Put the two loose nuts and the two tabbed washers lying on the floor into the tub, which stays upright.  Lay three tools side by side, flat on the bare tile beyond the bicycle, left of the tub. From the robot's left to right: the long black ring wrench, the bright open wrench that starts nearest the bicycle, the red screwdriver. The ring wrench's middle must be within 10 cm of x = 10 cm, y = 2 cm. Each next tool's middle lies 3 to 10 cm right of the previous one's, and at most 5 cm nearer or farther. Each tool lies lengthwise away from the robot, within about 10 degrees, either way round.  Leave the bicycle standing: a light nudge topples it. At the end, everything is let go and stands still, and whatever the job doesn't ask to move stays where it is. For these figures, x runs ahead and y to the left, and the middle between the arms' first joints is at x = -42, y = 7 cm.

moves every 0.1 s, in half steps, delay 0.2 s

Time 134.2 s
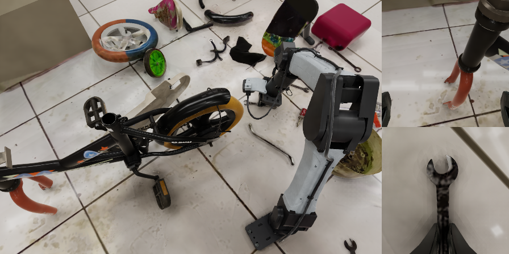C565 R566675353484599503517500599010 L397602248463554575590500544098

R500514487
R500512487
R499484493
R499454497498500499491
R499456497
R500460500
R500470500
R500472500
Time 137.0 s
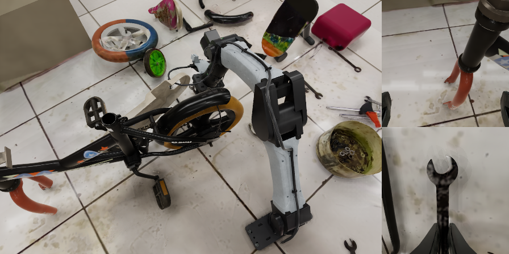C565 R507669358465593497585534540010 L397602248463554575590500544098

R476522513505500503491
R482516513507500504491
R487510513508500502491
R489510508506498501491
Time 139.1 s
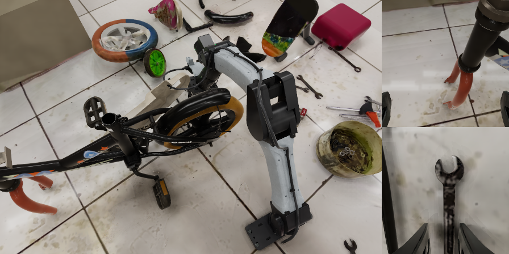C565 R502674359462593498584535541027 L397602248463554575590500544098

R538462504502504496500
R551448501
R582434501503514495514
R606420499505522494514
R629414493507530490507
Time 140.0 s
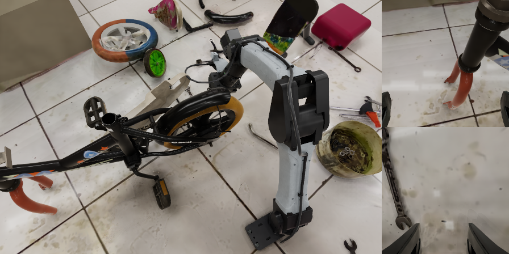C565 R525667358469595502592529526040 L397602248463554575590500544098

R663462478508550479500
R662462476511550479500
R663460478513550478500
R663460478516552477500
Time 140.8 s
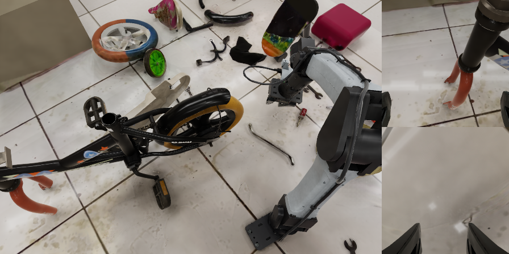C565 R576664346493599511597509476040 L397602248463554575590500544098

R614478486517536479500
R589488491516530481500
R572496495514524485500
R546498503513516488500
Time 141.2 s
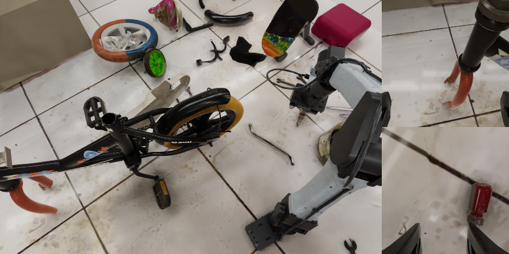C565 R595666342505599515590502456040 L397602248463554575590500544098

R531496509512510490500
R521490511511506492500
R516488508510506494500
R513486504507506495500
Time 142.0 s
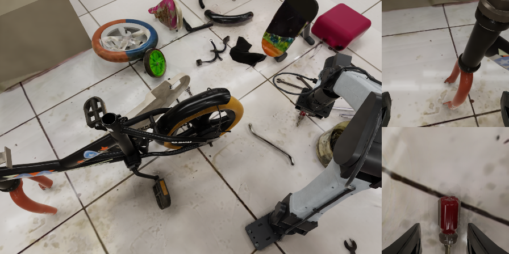C565 R601669341511598517587499450040 L397602248463554575590500544098

R508484502504504497500
R504484502
R502488501
R502492501
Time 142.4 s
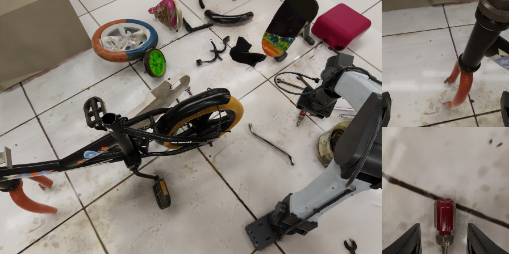C565 R602668341512598518586499449040 L397602248463554575590500544098

R500494500
hold
hold
hold
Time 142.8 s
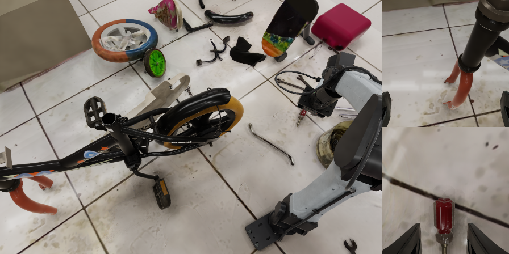C565 R603667341512597519586499448040 L397602248463554575590500544098

hold
R500498504
R502498505
R502498505
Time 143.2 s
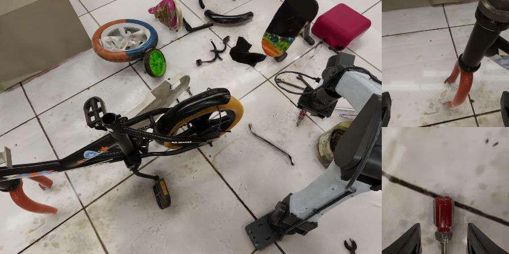C565 R602667341512597519586499448040 L397602248463554575590500544098

R501498503
hold
R502510501
R504518502
R504528502500502500500
R505538503
R503548499
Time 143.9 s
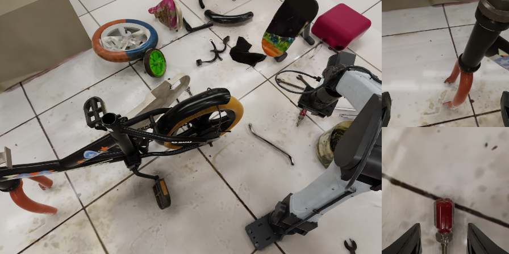C565 R603667342513597520586499448040 L397602248463554575590500544098

R499556493
R497562487494502504500
R496560487492502503500
R496554487492502503500
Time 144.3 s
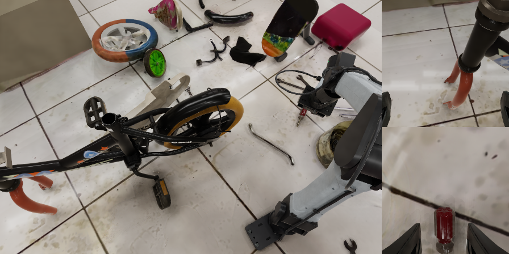C565 R604668343514596522585500448040 L397602248463554575590500544098

R496550487492500503500
R496544487492500503500
R494542486491500504500
R494540486491500504500
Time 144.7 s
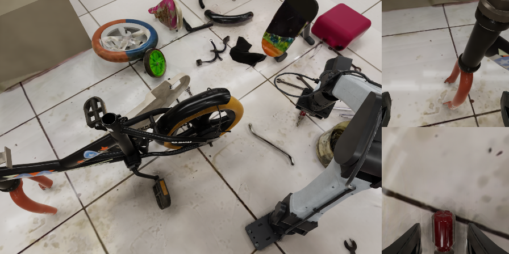C565 R604671343514597522585500447040 L397602248463554575590500544098

R494538486492500503500
R494536486492500503500
R494536486492500503500
R496532487492500503500
R497520492
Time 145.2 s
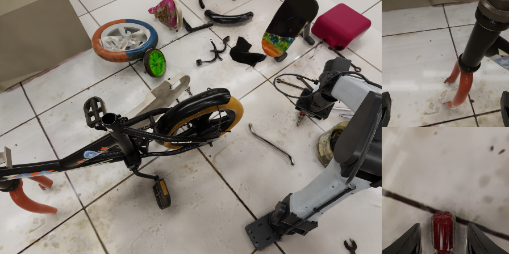C565 R603674342513597520585499447040 L397602248463554575590500544098

R497510496
R499510497
R499510497497500501469
R499510497497500501469
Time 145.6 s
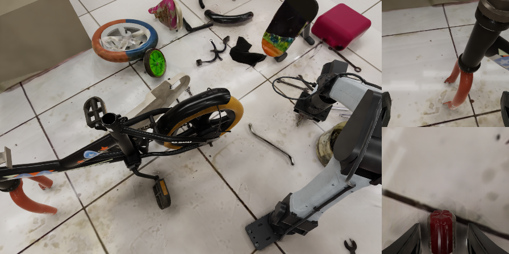C565 R603675342513597519585499447040 L397602248463554575590500544098

R498510495497500501484
R499510493497500501490
R499508493497500501490
R499508493497500501490
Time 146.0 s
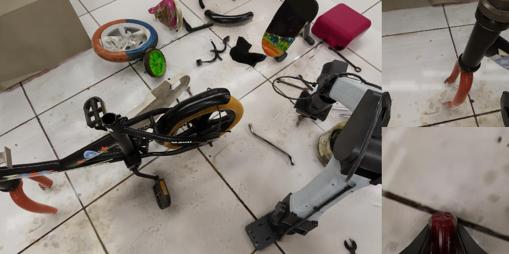C565 R603675342513597520585500447020 L397602248463554575590500544098

R499508493
R499508493
R498482495
R500454496500500500490
R499456497
R500456500
R503458508
R504458511508500497490
R499448515508498497490
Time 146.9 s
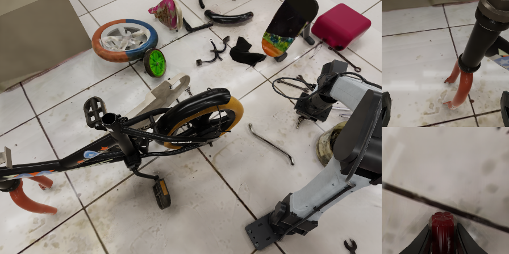C565 R602675340512598516585499447020 L397602248463554575590500544098

R493438519508496497490
R465426530510486498490
R441418538510476498490
R401426547508464502490
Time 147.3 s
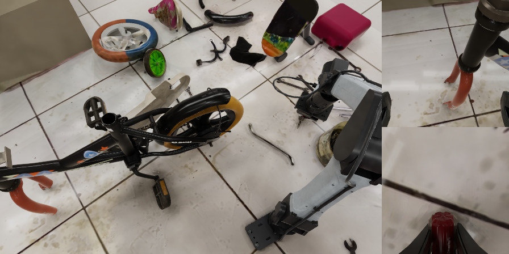C565 R602672340511598515585498447020 L397602248463554575590500544098

R376436552504456504490
R359452550501450507490
R351462549500448509490
R346478549497448510490
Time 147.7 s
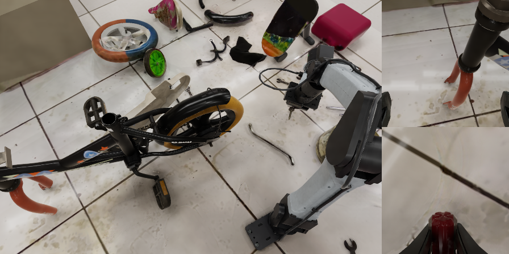C565 R588665347509598518593499462020 L397602248463554575590500544098

R344492543495448511490
R343496542495448511490
R344494540496448512490
R343490542501448512490
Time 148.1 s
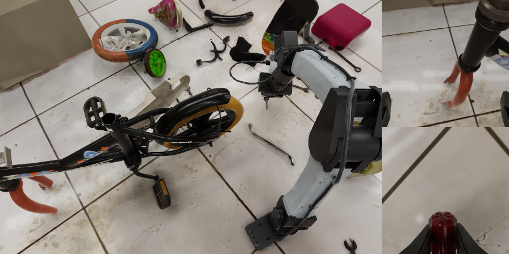C565 R564662355501598519599501488020 L397602248463554575590500544098

R343490542504448511490
R347494538504450511490
R352498536504452511490
R369502529504456509490
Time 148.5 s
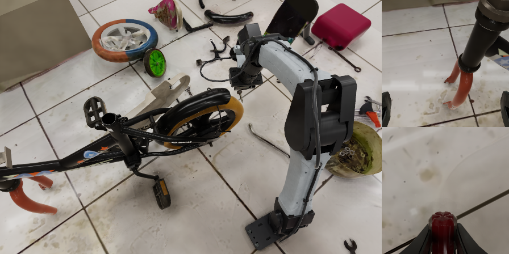C565 R537662364492598519598505517020 L397602248463554575590500544098

R383504524503460508490
R407514516502468505490
R423522511502474505490
R450528502500482504490
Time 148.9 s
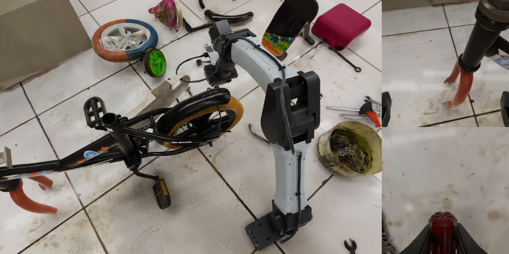C565 R519665369486597519593506536020 L397602248463554575590500544098

R468526502500486504490
R476520508504490506490
R480520508504492506490
R482524505502494505490
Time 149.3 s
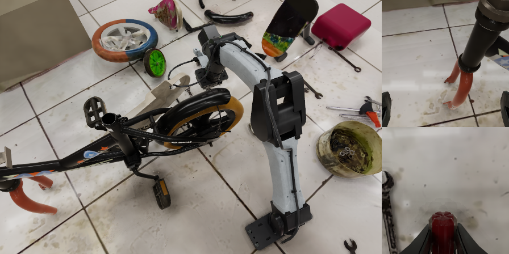C565 R515669369486598517591506541020 L397602248463554575590500544098

R482528500500494504490
R483528498500494504490
R483526498500494504490
R485518499500494504490
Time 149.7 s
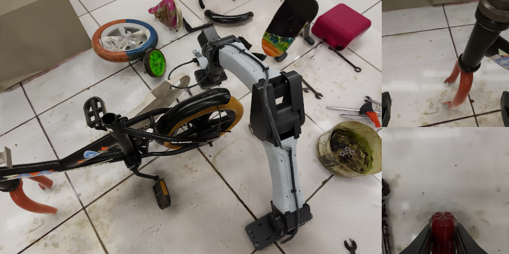C565 R514672370486597518591506541020 L397602248463554575590500544098

R482510500502494505490
R483508498500494504490
R484506496500494504490
R484504496500494504490
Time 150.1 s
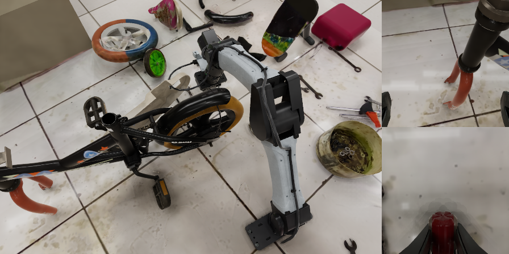C565 R514674370485597518591506541020 L397602248463554575590500544098

R484504496500494504490
R487504496500494504490
R488504496
R495502497
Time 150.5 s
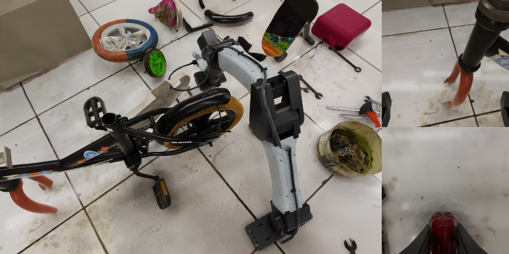C565 R513674370484597518590507542020 L397602248463554575590500544098

hold
hold
hold
hold
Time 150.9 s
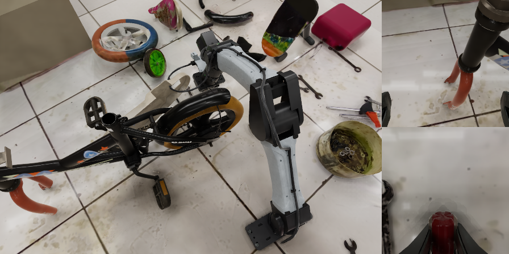C565 R512675370483597518590508544020 L397602248463554575590500544098

R502500501498500499518
R502498501500500500518
R502498501500502500513
R505500503
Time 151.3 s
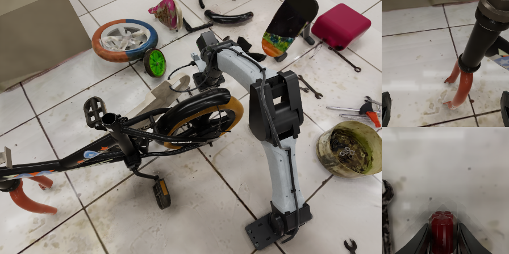C565 R512675369482597518589509544030 L397602248463554575590500544098

R506488501
R507478499
R509454500500502500500
R513432502499500502500
R526406502
R538390499498498504500
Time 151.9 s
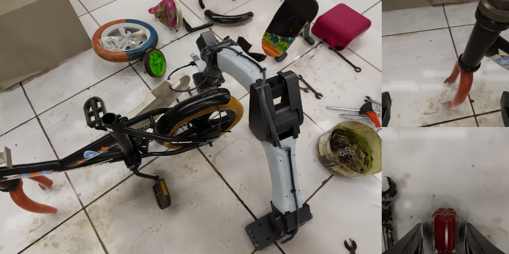C565 R512673369482597516589509544037 L397602248463554575590500544098

R555390483496500494523
R563382476496500487523
R556392468497500483512
R550398467499500479500
